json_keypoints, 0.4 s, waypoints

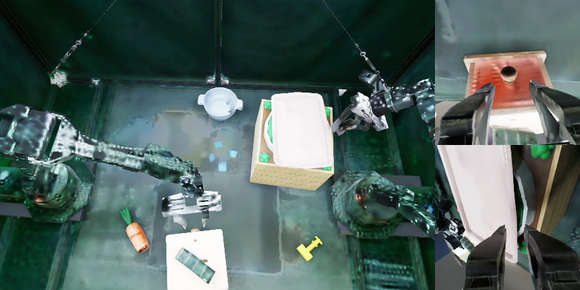R 152 -330 229, -3 66 -75, 2 -75 -66, 22. L -98 37 92, -38 -7 -92, 17 -99 1, 42. Camera -232 -27 927, 41 2 -91, 5 -100 1
{"right": {"points": [155.2, -409.4, 318.6, 151.7, -314.4, 242.4, 152.5, -345.6, 214.9]}, "left": {"points": [-52.4, 45.7, 202.5, -92.6, 7.0, 91.9, -102.8, 68.0, 91.6]}}

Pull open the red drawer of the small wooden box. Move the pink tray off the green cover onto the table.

{"right": {"points": [153.1, -409.2, 306.2, 150.0, -310.4, 235.0, 150.7, -340.3, 205.8]}, "left": {"points": [-64.1, 43.0, 172.7, -104.7, 6.6, 61.4, -114.4, 67.4, 62.1]}}
